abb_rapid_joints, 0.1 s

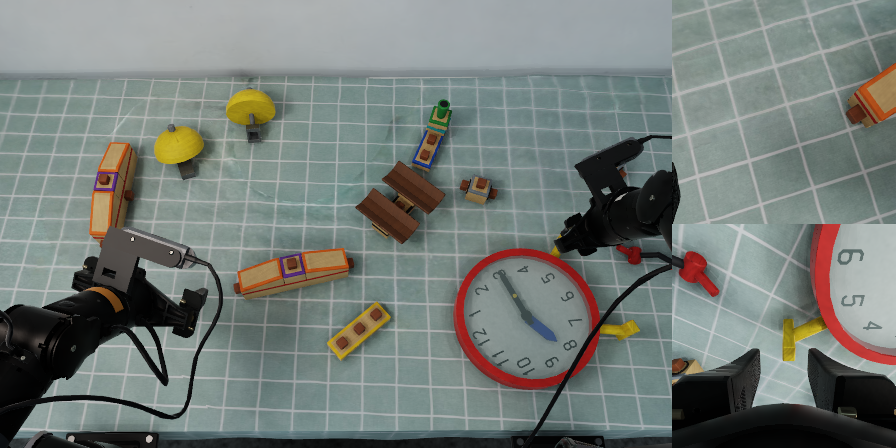R joints -14 92 -52 9 40 -45, 324 -350 79, 26 5 -96, -42 90 -7, 38. L joints -18 53 -30 -8 37 7, 219 218 145, 51 -20 -84, -34 -94 1, 98. Camera -7 -3 852, 40 0 -92, 1 -100 0
T_ROB_R: MoveAbsJ [-14.0,92.5,-52.5,9.1,39.6,-44.5], vmax, fine, tool0;
T_ROB_R: g_MoveTo 38.0;
T_ROB_L: MoveAbsJ [-18.4,53.2,-29.8,-8.1,37.3,6.7], vmax, fine, tool0;
T_ROB_L: g_MoveTo 98.4;

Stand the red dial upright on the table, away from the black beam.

T_ROB_R: MoveAbsJ [-13.5,93.5,-51.5,9.5,38.1,-44.7], vmax, fine, tool0;
T_ROB_R: g_MoveTo 37.7;
T_ROB_L: MoveAbsJ [-18.5,52.9,-29.8,-6.8,36.0,6.2], vmax, fine, tool0;
T_ROB_L: g_MoveTo 99.2;
